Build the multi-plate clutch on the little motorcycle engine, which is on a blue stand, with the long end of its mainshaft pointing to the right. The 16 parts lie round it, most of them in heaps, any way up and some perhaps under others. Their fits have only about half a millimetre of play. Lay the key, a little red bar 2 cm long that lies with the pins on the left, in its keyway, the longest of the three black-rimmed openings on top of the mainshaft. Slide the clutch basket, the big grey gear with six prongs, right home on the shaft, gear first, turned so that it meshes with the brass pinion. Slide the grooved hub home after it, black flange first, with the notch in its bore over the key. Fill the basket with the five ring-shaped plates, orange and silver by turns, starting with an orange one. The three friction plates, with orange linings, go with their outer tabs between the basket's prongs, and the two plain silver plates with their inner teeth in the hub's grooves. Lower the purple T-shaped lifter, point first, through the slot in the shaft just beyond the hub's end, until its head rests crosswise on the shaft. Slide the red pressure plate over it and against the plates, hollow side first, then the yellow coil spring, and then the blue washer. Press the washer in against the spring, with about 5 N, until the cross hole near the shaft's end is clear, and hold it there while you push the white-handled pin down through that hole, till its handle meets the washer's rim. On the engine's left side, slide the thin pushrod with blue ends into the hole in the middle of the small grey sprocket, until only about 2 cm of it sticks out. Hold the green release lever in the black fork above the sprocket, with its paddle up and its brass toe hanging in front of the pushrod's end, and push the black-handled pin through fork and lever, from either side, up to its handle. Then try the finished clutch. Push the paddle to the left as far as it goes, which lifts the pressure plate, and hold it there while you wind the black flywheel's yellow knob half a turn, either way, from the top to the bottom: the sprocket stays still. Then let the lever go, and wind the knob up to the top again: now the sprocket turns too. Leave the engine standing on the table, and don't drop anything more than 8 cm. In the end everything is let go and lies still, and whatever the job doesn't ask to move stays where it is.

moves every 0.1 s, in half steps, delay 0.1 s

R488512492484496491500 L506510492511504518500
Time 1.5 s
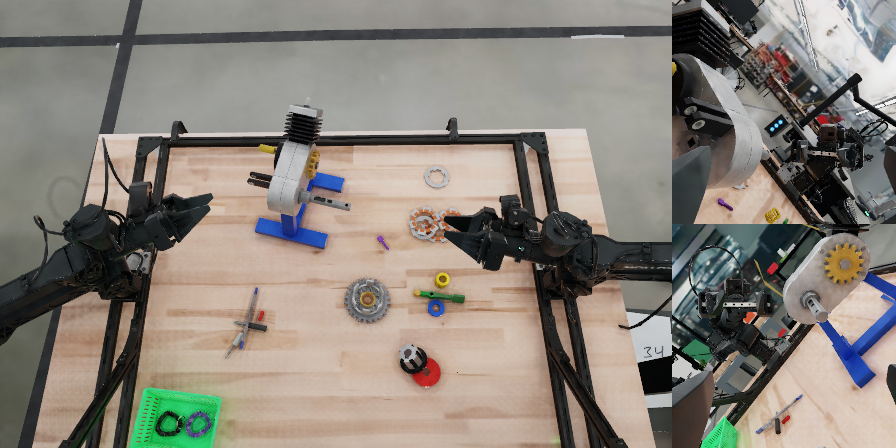C567 R546711337403502526519574565081 L438702346591490540519424438081

R473522485467490483500 L514520486523508535500
R458536475448488469500 L522532477540516555493
R449544470437488460500 L526542470549524566493
R446548467429494453500 L527546465554532569492
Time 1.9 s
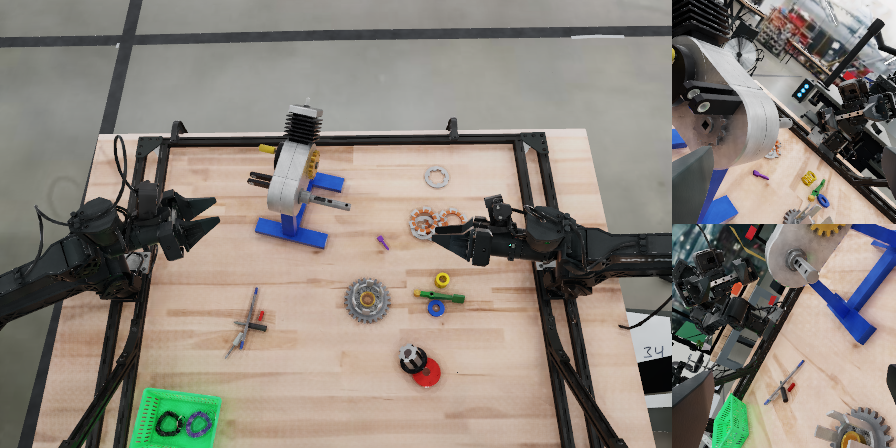C567 R540716334404522517527584546081 L442706343594508532531445423077

R446550467428498452500 L527548465555538568495
R449552467431506449500 L525544464555546562493
R449552467432512447500 L524546463553552561495
R452548467434518444500 L522544461550560556493
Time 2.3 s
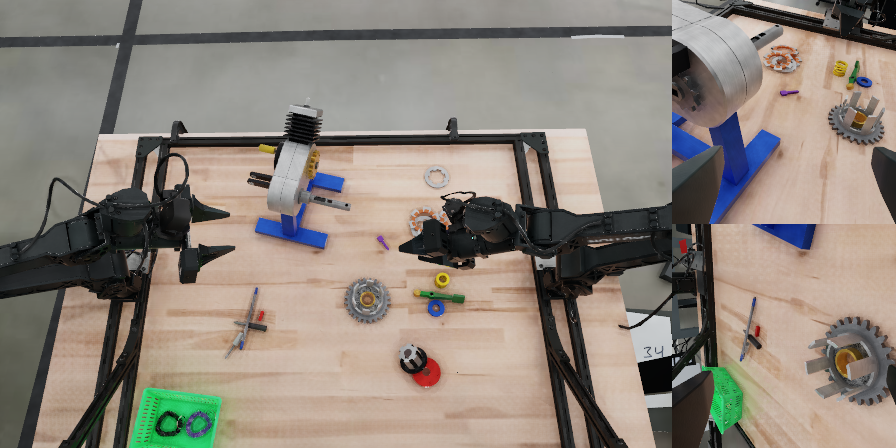C567 R530727328419558499558581502081 L447716335590542515520492402068

R453548468436520443500 L522546461550564553495
R455548470441526442500 L521548463545568549493
R453546468445530441500 L518550460542572546495
R459542471453532441495 L517550462538576542493
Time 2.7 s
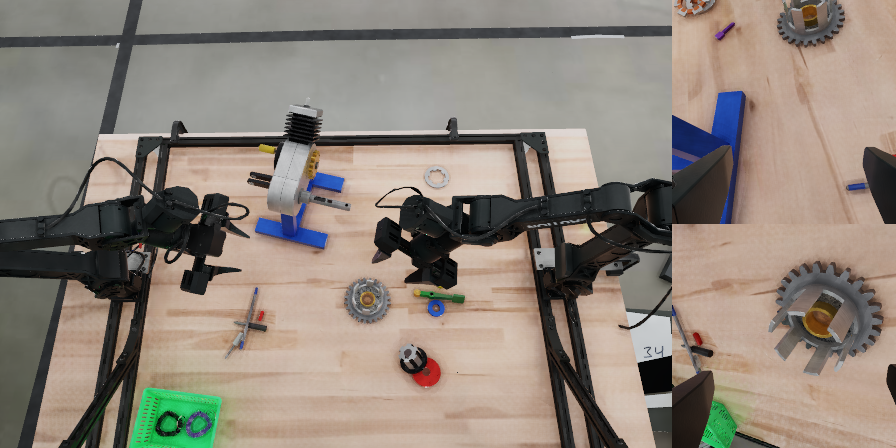C567 R520736322445581480581545462081 L451726328571571496471523407059

R462538473457530442495 L515552458533580541500
R474530481471522457500 L514552459529584537493
R482520484481516470500 L511552459523586535500
R491512492492508485500 L508552460517588533493
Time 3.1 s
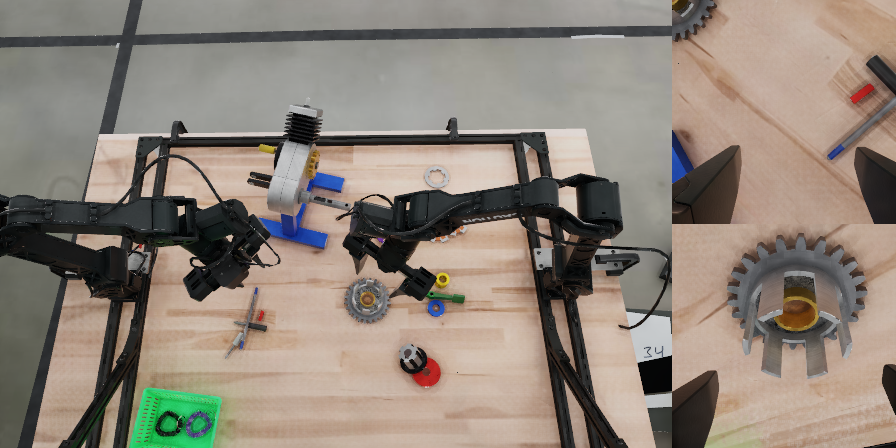C567 R514743318470589467580504440076 L453737320542589480421525445051

R497504497497502495500 L507552458513588532500
L505552460505586528494
L504550461501584524500
R503502497 L501538472497562519500
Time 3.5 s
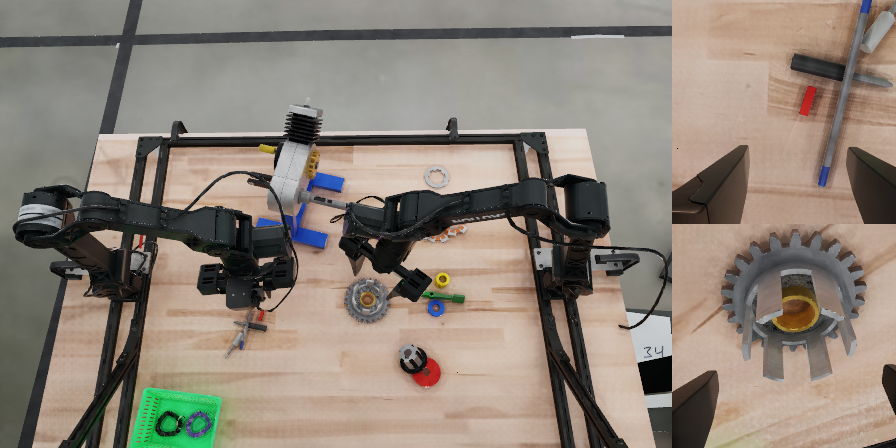C567 R513744317473590465578500438076 L454747312507595471400508502044

L501524480497544513500
L501512493499520507500
L498504499500506503500
hold
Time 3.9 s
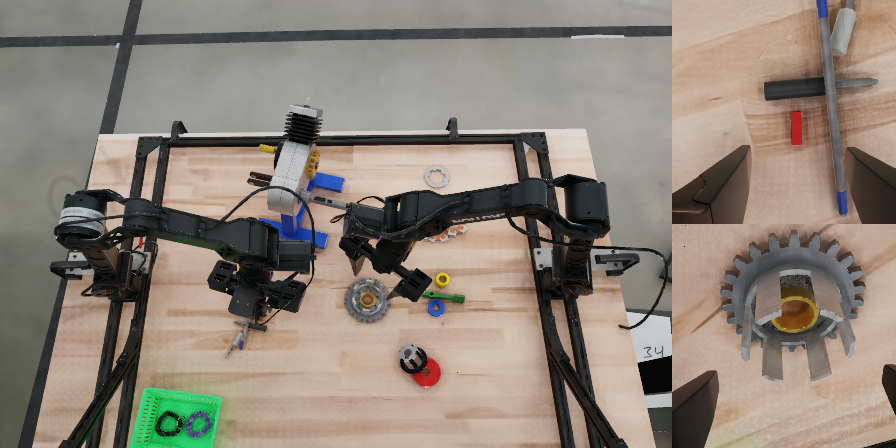C567 R513744317473590465578499438076 L454751308491595469404501529043

hold
hold
R494522492 L498514499501500498483
R488548487500500503500 L498528499503498497483
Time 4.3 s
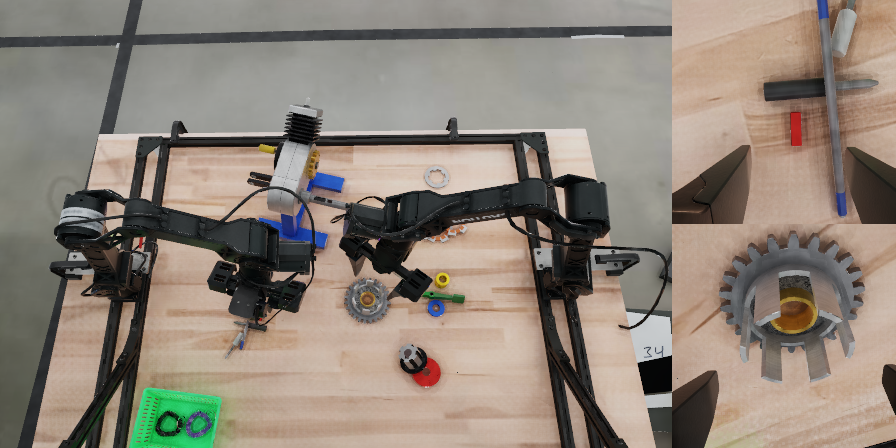C567 R513744317473590465579499438076 L454752308492595469404501528040

R487550484 L495536496501498498480
R489542488 L495536496501498498489
R492526491 L497534495501500498493
R497518495 L498532493
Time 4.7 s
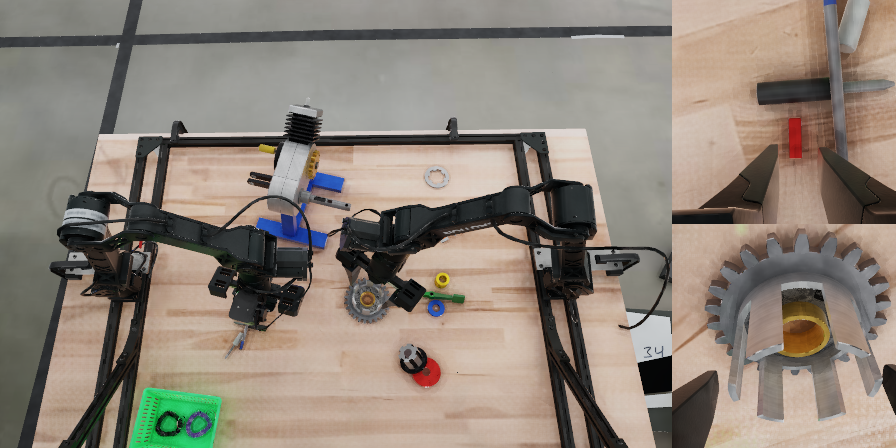C567 R511753314472589465579501438076 L453758307494595470404502527017

R497504497 L500522494
L498514496
L498506499
hold
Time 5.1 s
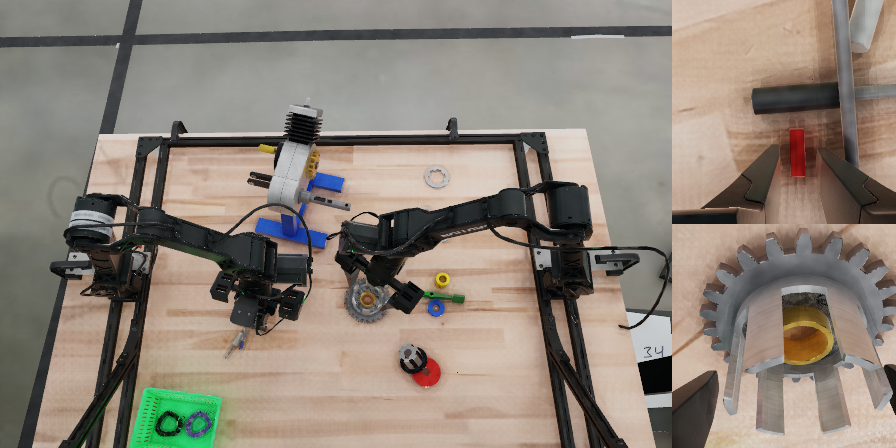C567 R511754314472589465579501438076 L453762307494595470404502528016

R498500499500500500480 L500500500500500500485
R500500500500500500480 L500500500499500502485
R502500501500500500488 L499502502500498503494
R500500500500500500490 L500500500500500500495
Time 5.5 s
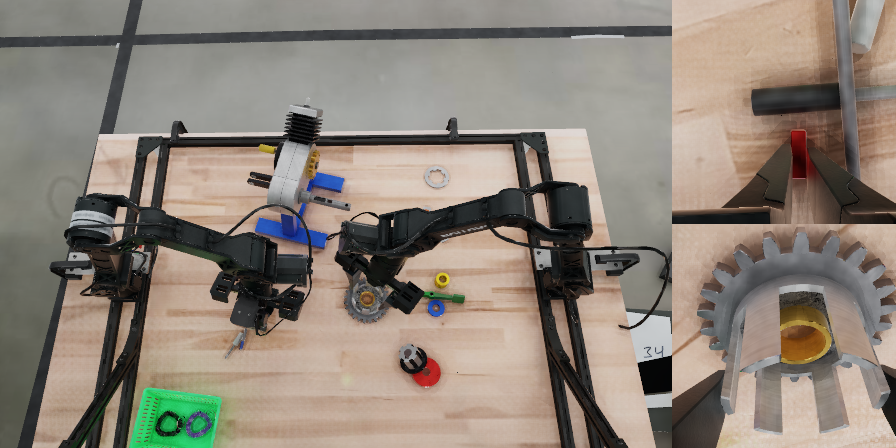C567 R511754314472589465579500438067 L453762306493595470404502527006

R500502500500500500490 L500500500500500500495
R500500500500500500490
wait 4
R502476501502498501490 L502474501
R503450503502496504490 L503450503500496500495
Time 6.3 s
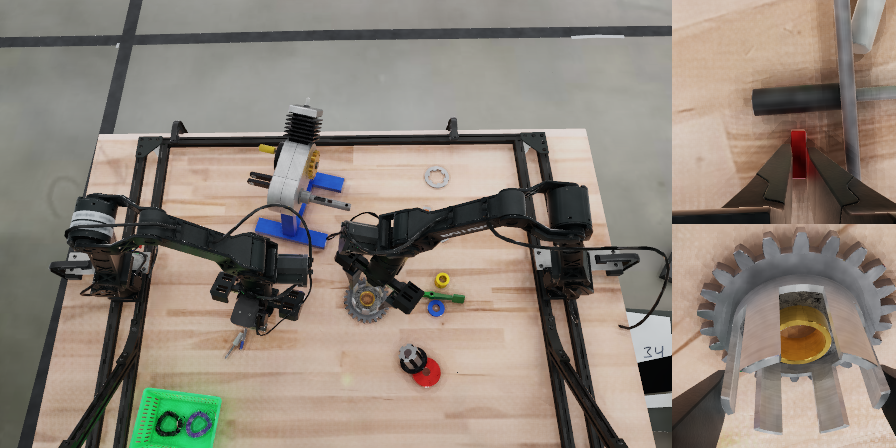C567 R511754314472590465579501438067 L453762306493595470404502527006

R501432517509484521490 L524430515501480498495
R504432529517472535490 L542426525503468500495
R509440542528458550490 L565420544504448498495
R511446549537452558490 L576418559504436498495
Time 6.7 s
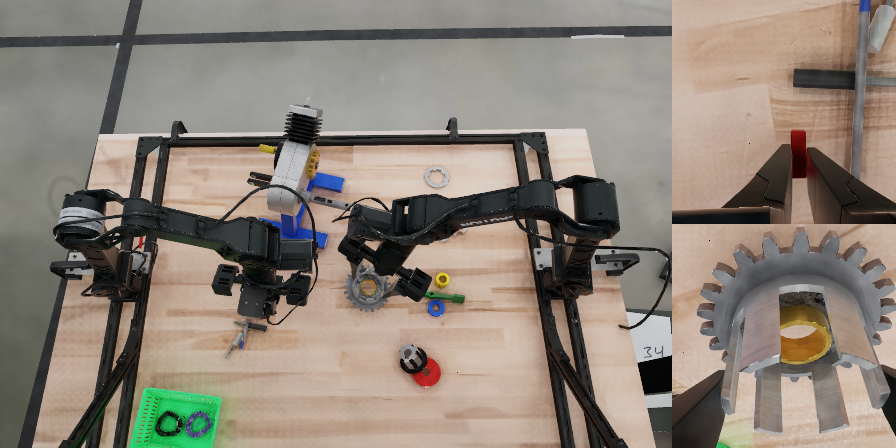C567 R512742318463587468585518450067 L459749310498596471401501511006

R511452552546452560490 L575418572501428498495
R508454549550454558490 L573420578501426498495
R510460550556458555490 L565422584498424499495
R511464549561460552490 L561424591498420496495
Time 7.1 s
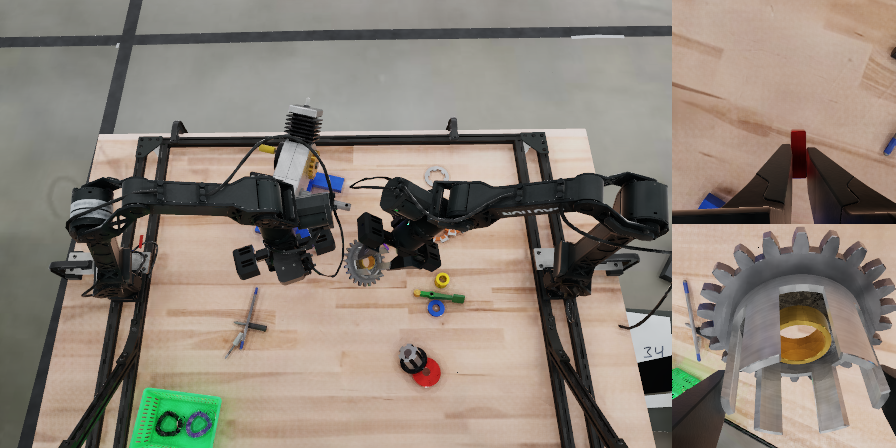C567 R514733328439575476579561492067 L475733324512596476407502463006

R510468550565464550490 L551428598497418495495
R511470549569468548490 L544430603494416495495
R511476549573472544490 L531438602492418494495
R511478549576476541490 L522448600492420494495
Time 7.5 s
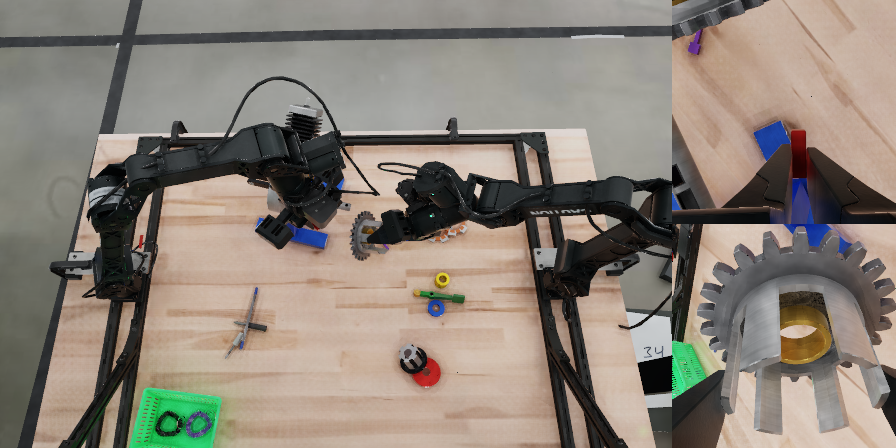C567 R516728338420559489550576541067 L485720344525596485443502418006

R511484546574480537490 L513484568494446495495
R509486542572484532490 L507516535497472495495
R491492532550490521490 L502522510498492499495
R475494523527496512490 L500506503
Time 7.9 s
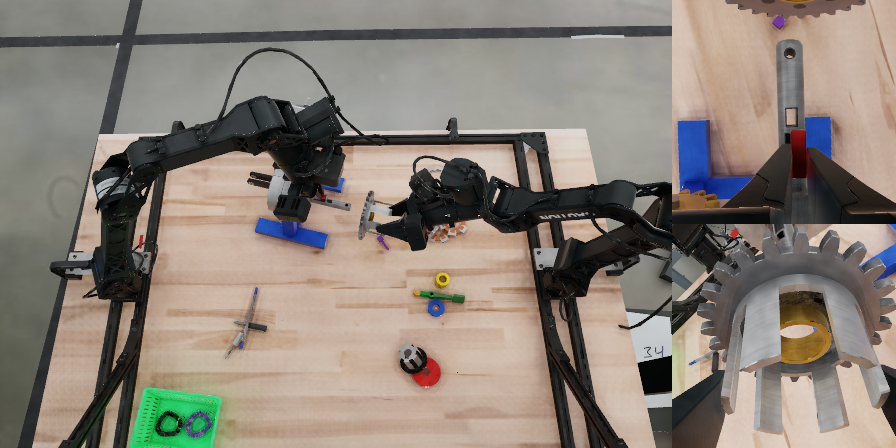C567 R517725347409541501526555580067 L488718356532594492472501404006

R479494509509498505490 L503496500
R492496504
hold
hold
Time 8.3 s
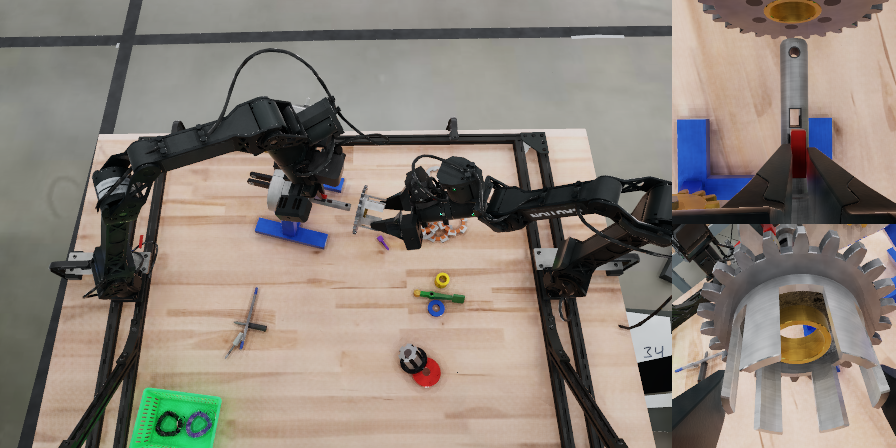C567 R515725349407538503523550584067 L488718356531595492473500404006

R499494502
R498494499
hold
hold
hold
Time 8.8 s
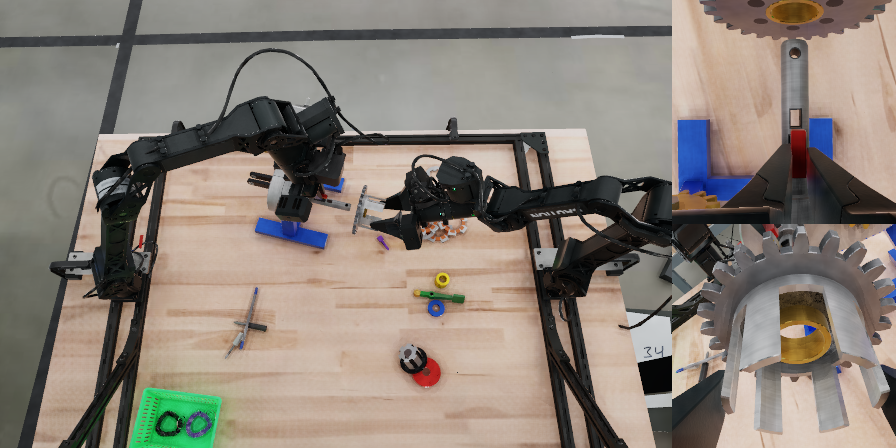C567 R514725349407537503522550584067 L488718356532594492473500404006

hold
L497502500
L494506500499500502495
L493508502499500504495
L496508502
L499510502
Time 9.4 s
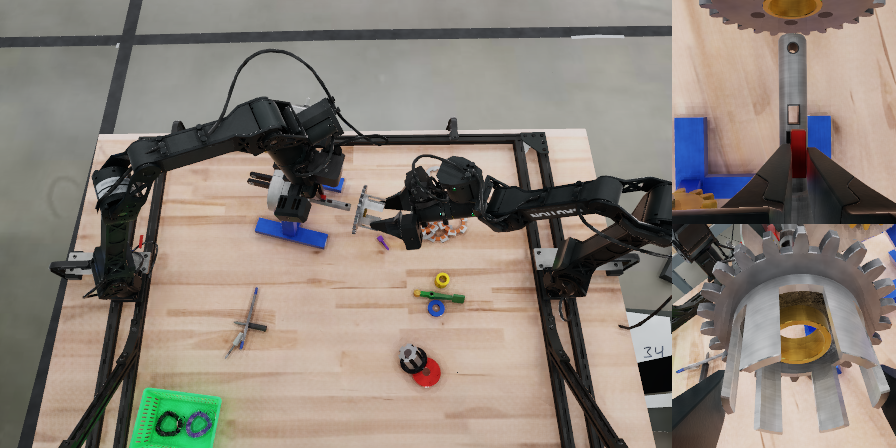C567 R514725349407537503522549584067 L487719356531595491473500404006

L499512502
L499508502
L499506502
L500506500
